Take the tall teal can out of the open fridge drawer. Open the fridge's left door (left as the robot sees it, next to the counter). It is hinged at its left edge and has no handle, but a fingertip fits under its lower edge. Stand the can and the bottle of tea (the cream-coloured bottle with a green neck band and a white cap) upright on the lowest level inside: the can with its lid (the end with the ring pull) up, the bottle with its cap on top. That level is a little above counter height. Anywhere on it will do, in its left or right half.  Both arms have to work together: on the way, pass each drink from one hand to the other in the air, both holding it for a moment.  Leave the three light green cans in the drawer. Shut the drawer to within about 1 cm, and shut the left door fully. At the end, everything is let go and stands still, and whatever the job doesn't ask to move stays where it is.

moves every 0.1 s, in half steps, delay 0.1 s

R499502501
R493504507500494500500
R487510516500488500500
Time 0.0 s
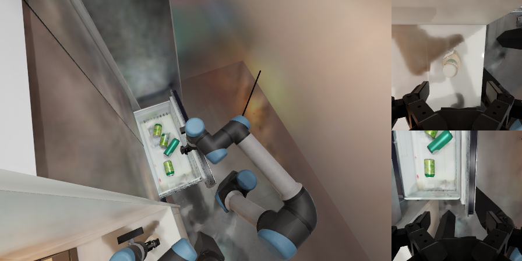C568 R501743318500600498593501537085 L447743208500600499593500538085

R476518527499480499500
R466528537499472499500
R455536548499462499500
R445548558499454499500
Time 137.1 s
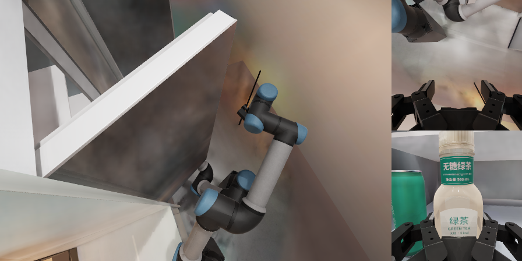C568 R393789297414500449449500586056 L572731351500600500439500579070

R500508500
R500508500
R500508500
R500508500
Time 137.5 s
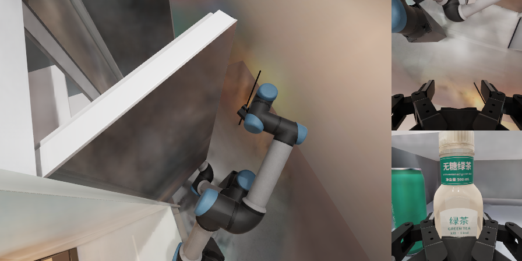C568 R393789297414500450450500586056 L572731351500600500439500579070

R500508500
R500500500
hold
hold
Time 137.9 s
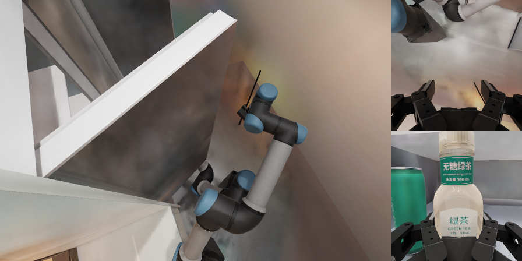C568 R393790297414500450450499586056 L572731351500600500439500579070

R500498500
R500496500
R499494501
R499492501
R499492501
R499492501500500500527
R500492500501500501527
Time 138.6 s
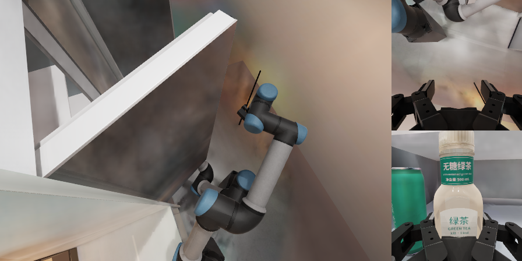C568 R393790297414500450449500586056 L572731351500600500439500579070

R500492500501500501527
R500494500501500501527
R500494500501500501525
R500496500500500500510
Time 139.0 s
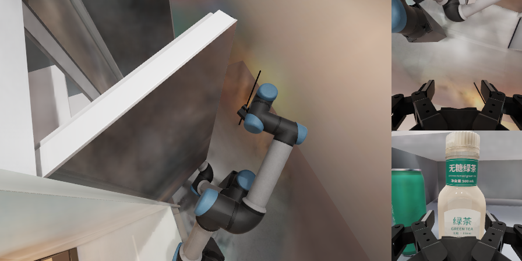C568 R393789297414500449450499586078 L572731351500600500439500579070

hold
hold
hold
hold
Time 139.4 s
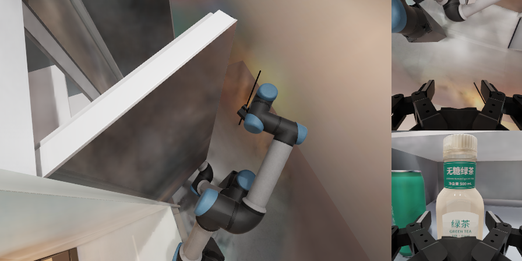C568 R393788298414500449450499586083 L572731351500600500439500579070

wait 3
R524484513
R548464528
R570446541
R585436550
R570450541
R548464528
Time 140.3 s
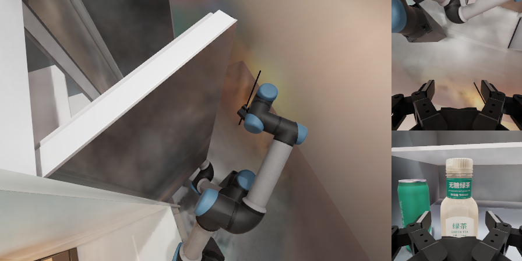C568 R401782302414500450450499586083 L572731351500600500439500579070

R528480517
R514488508
R507494504
R503496503
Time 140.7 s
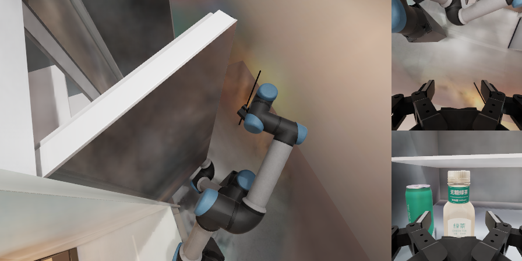C568 R405779304414500450450500586083 L572731351500600500439500579070

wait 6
R500502503
R507500516
R520498534500496500500
R537496559
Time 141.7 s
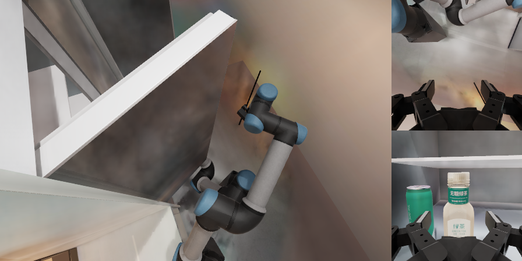C568 R405779305414500449449499586083 L572731351500600500439500579070

R556494586500492500500
R576492611500490500500
R600490632500488500500
R624488650500486500500
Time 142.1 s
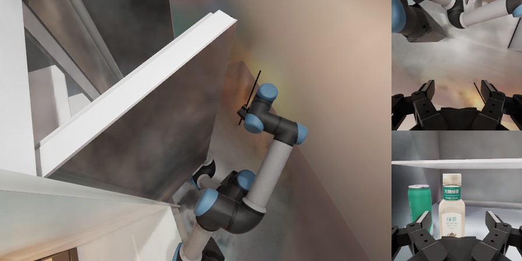C568 R411778314415500447447499585083 L572731351500600500439500579070

R651486663500486500500
R678484670499484499500
R706484673499482499500
R666488630499486499500
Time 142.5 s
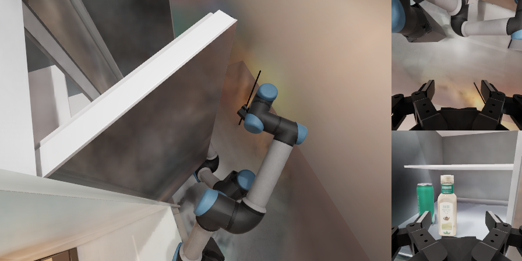C568 R428776333419500442442499581083 L572731351500600500439500579070

R686486627499486499500
R710486623500484500500
R747482626500484500500
R703486599500486500500
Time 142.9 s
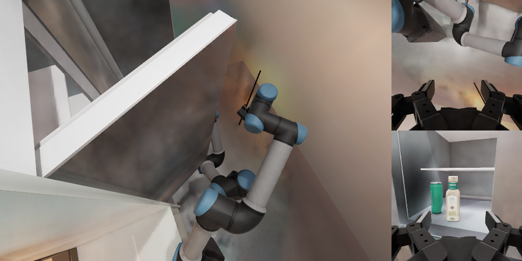C568 R451774349422500437437499578083 L572731351500600500439500579070

R727484592499486499500
R748484582499484499500
R700486562499488499500
R728484556497486500500
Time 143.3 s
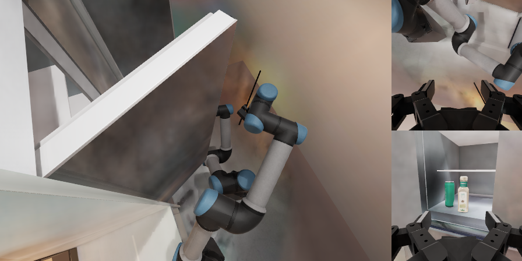C568 R483772362427500432432499573083 L572731351500600500439500579070

R752484546497486500500
R702486534497488500500
R728486525500486500500
R742484514500486500500
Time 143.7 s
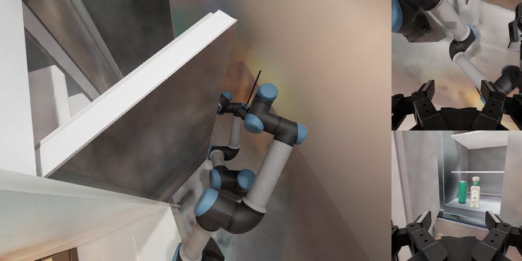C568 R506771367431500428428500569083 L572731351500600500439500579070

R764482502500484500500
R711486497500488500500
R712486487499488501500
R706486479499488501500
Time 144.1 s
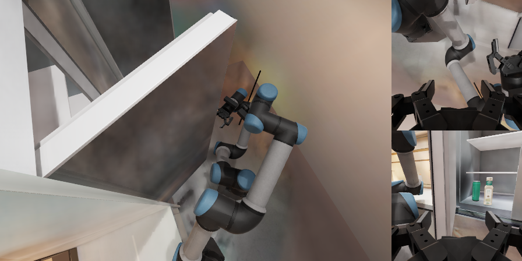C568 R537769368435501424424500565083 L572731351500600500439500579070

R708486472499488501500
R701486468497490500500
R678488465499490499500
R647490468499492499500
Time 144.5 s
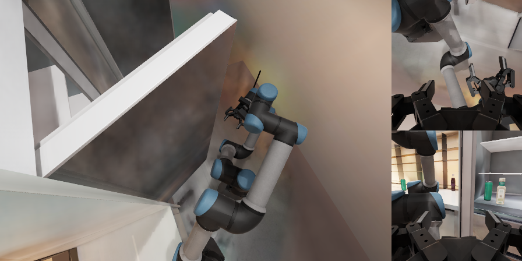C568 R558767365439500421421500561083 L572731351500600500439500579070

R607492474
R569494484
R540496491
R521498496
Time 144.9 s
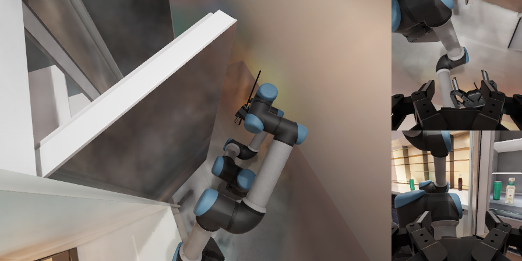C568 R573767362441500419419500559083 L572731351500600500439500579070

R511498500
R506498500
hold
hold
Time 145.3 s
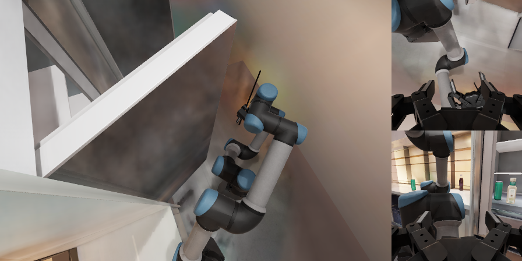C568 R575766361441500419419500559083 L572731351500600500439500579070

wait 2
L499500499
L496500496500504503500
L490498490501512507500
L483496483506520511500
L476494476509528517500
L467494468511536523500
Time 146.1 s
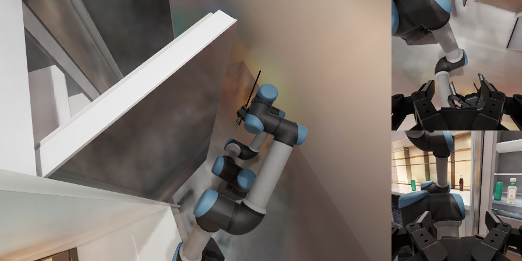C568 R575766361441500419419500559083 L571731350497600501443497582070

L459494459514544528500
L449494449514550534500
L440496441516556538500
L430500431516560544500
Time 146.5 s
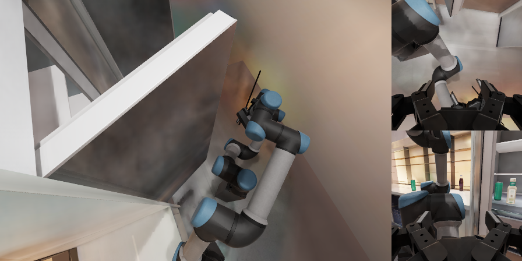C568 R575766361441500419419500559083 L566731346487599507458488590070

L420504421514564548500
L412508413513566552500
L402514403513568555500
L395518396510568558500
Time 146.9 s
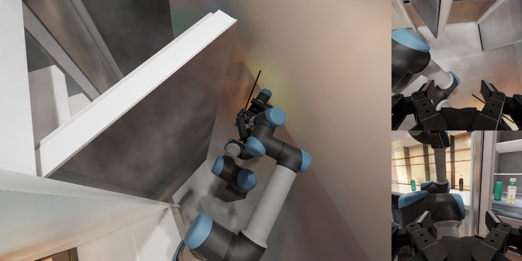C568 R575766361441500419419500559083 L557731338472594519486477596070

L389524390510566561500
L385530386509566562500
L382536383508562564500
L379542383505560564500
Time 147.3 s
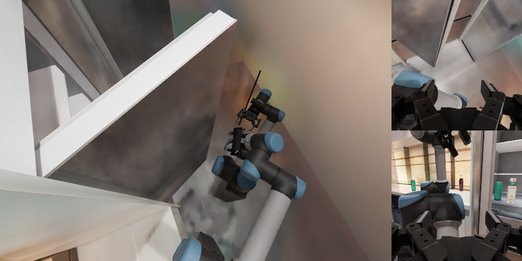C568 R575766361441500419419500559083 L544734325457584533519473594070

L379546383505556564500
L382548386503550562500
L386550390502546561500
L393550397500540557500
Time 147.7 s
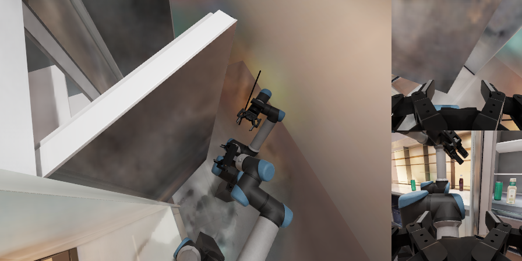C568 R575766361441500419419500559083 L529739311446570546547480586070

L402548406500536551500
L413546417500530545500
L426540430500526540500
L440534444500520531500
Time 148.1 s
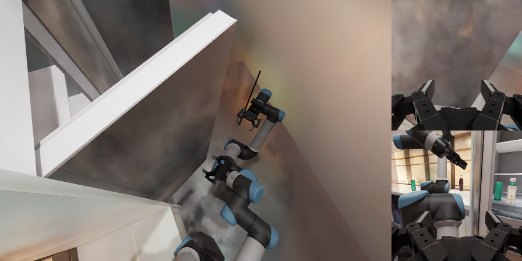C568 R575766361441500419419500559083 L517745300439558555563492577070

L459524459500514523500
L474516475500508514500
L487510485500506508500
L494506492
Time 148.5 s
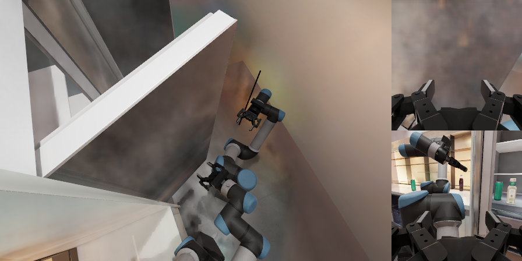C568 R575766361441500419419500559083 L511748294437551559568499573070

L499502496
hold
hold
hold
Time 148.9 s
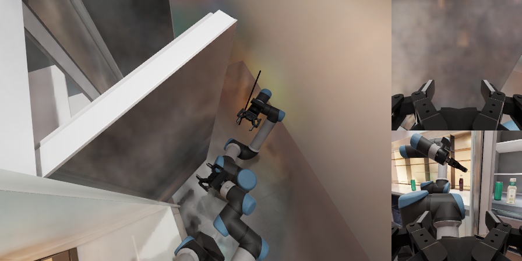C568 R575766361441500419419500559083 L510749294437550560569500572070

hold
hold
L490500507500502500460
L480500514500506500460
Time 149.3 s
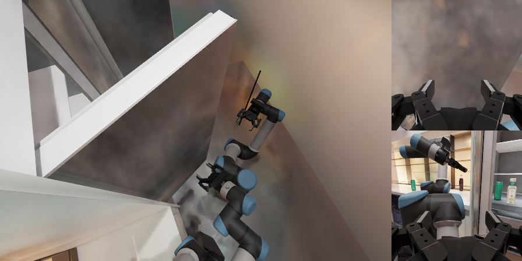C568 R575766361441500419419500559083 L510748294438550560569500572070

L470502521500510500460
L469502523500510500490
L472502523500506500460
L475502520500502500460
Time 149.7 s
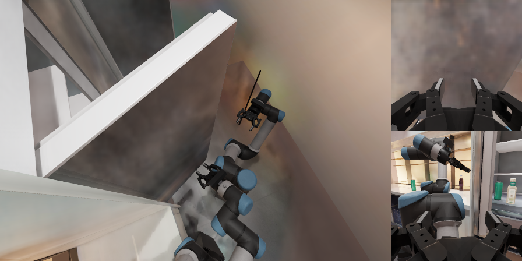C568 R575766361441500419419500559083 L508748296440550562572500570035

L479502519500498500470
L480504517499494499470
L483504517499492499481
L483502517499492499495
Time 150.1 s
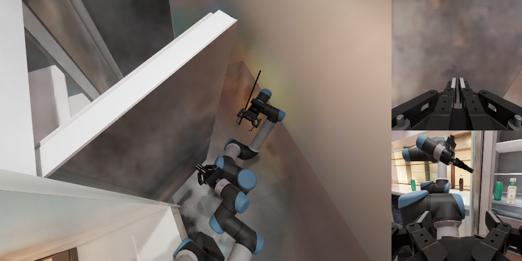C568 R575766361441500419419500559083 L505748298440550562572500570003

L486500517500492500500
L486500517500492500500
L486498517500492500500
L486498517500492500499
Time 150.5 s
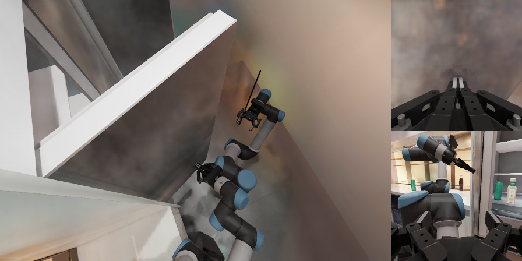C568 R575766361441500419419500559083 L504749300438550560570500572001

L483498517500492500499
L483498517500492500499
L482498519500492500499
L480498520500492500499
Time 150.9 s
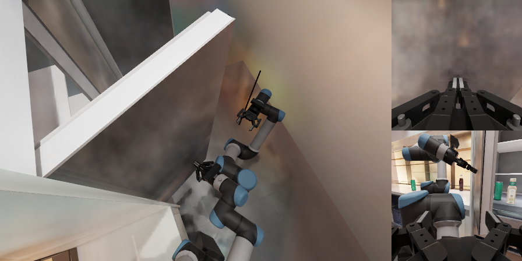C568 R575766361441500419419500559083 L502749301436550559568500574001

L478498523501490499499
L475498526501490499499
L469498528501488499499
L466498531500488500499
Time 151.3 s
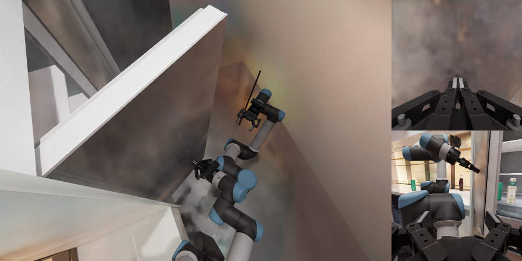C568 R575766361441500419419500559083 L500749304434550556565500576001

L462498533500486500499
L461498534500486500499
L459498533500486500499
L459498533501486499499
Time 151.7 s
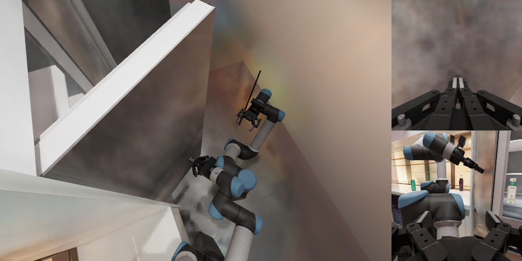C568 R575766361441500419419500559083 L495749308431550553561500579001

L463498529501488499499
L463498529501488499499
L462498527500488500499
L459498527500486500499
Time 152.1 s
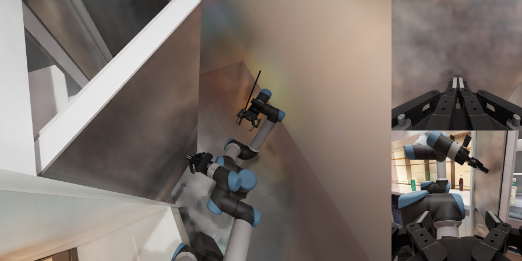C568 R575766361441500419419500559083 L492749311429550550557500582001

L458498529500486500499
L455498529500486500499
L455498529500486500499
L462498524501488499499
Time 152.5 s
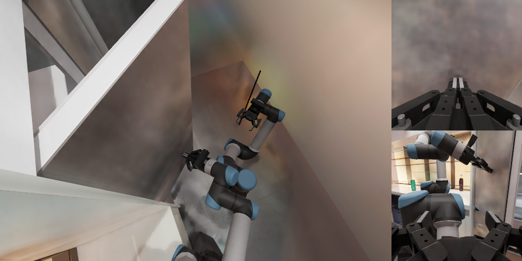C568 R575766361441500419419500559083 L487749314426550546553500585001

L461498523501488499499
L459498521501488499499
L456500522500486500499
L453500522500486500499
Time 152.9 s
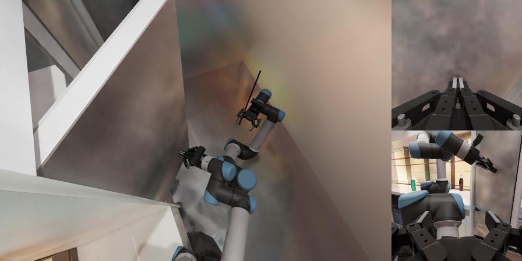C568 R575766361441500419419500559083 L483749316424550543549500587001

L452500523500486500499
L451500522500486500499
L458500520500488500499
L458500517500488500499
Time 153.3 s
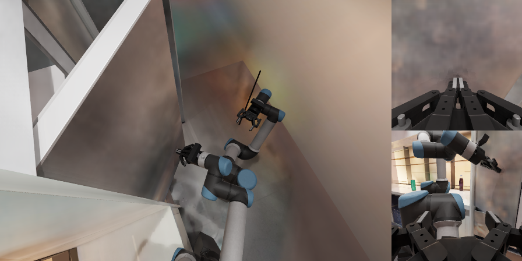C568 R575766361441500419419500559083 L477749319422550539544500590001

L456500516500488500499
L453500516500486500499
L451500516500486500499
L449500517500486500499
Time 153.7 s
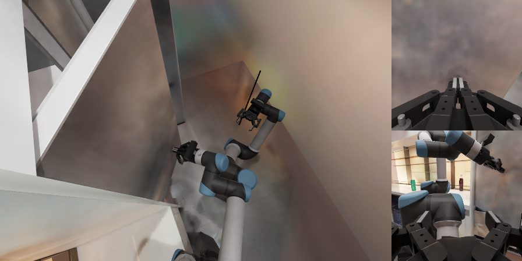C568 R575766361441500419419500559083 L473749321421550535540500592001

L448500516500486500499
L455498514500488500499
L453498513500488500499
L455500512500486500499
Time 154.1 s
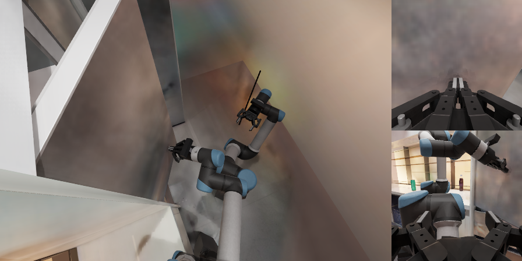C568 R575766361441500419419500559083 L467749323419550530535500594001

L452500512500486500499
L449500512501486499499
L448500510501486499499
L446500509501486499499
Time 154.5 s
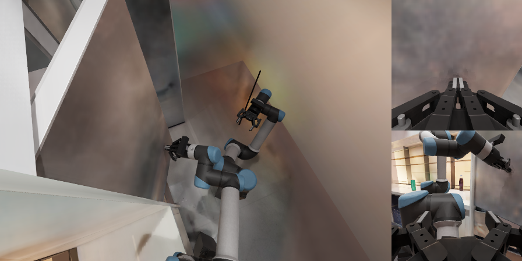C568 R575766361441500419419500559083 L462749324417550527531500595001

L455500509500488500499
L453500507500488500499
L452500506500488500499
L451500505500486500499
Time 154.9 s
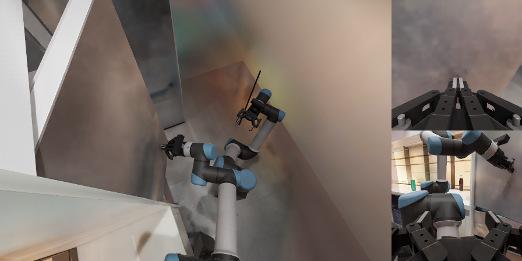C568 R575766361441500419419500559083 L457749325416550523526500597001

L448500505500486500499
L446500503500486500499
L446500503500486500499
L453500502500488500499
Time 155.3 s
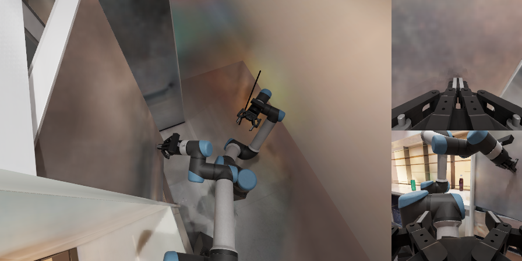C568 R575766361441500419419500559083 L451749325415550518521500598001

L453500502500488500499
L452500500500488500499
L450500499500486500499
L448500499500486500499
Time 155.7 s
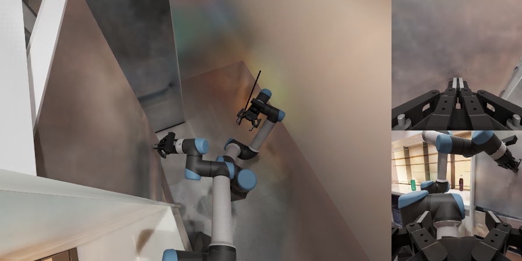C568 R575766361441500419419500559083 L446749325414550514517500599001

L449500498500486500499
L449500498500486500499
L452500498500488500499
L463500497500490500499
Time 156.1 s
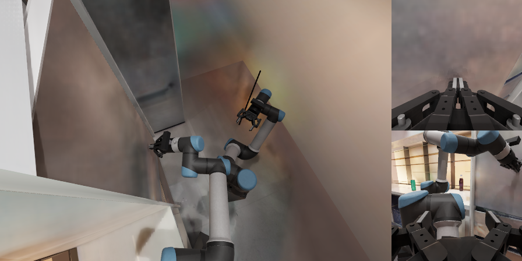C568 R575766361441500419419500559083 L441749325414550510511500599001

L466500497500492500499
L469502497500492500499
L470502496500492500499
L470502496500492500499
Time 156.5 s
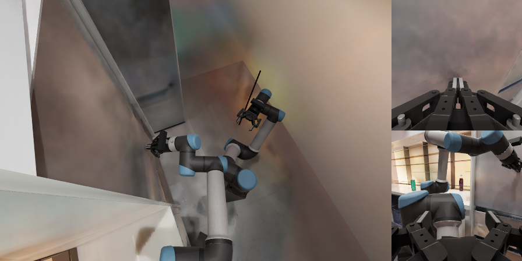C568 R575766361441500419419500559083 L437748324413550507508500600001

L470500496500492500499
L473500496501492499499
L475500497501494499499
L476500496500494500499
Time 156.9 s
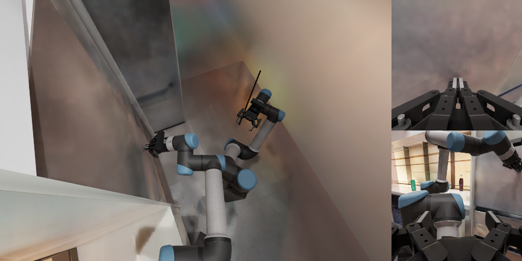C568 R575766361441500419419500559083 L434748324413550504505500600001

L479502496
L480502497500494500499
L482502499
L483502497
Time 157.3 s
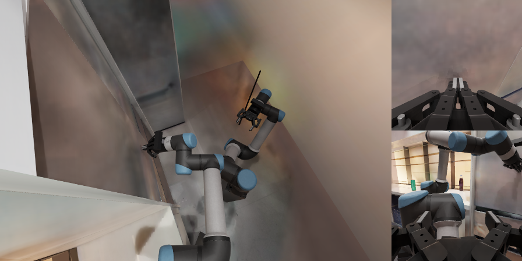C568 R575766361441500419419500559083 L432748323413550503503500600001

L484502499
L484502499
L484500499500496500499
L486500500
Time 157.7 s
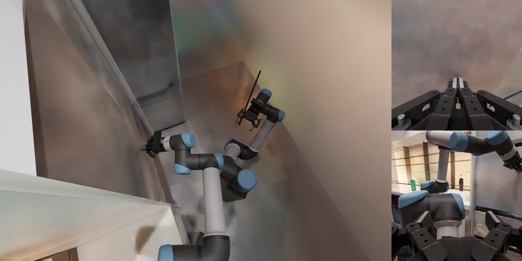C568 R575766361441500419419500559083 L430749323413550502502500600001

L487500499
L487500499
L487502499500496500499
L487502499
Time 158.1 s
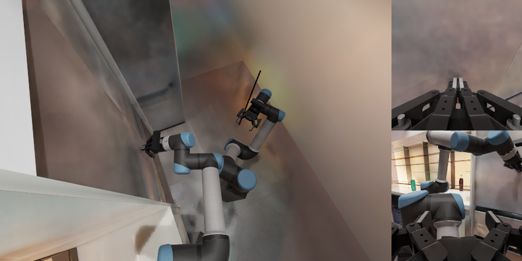C568 R575766361441500419419500559083 L430748323413550501502500600001

L487502499
L486502497500496500499
L487500499
L489500500
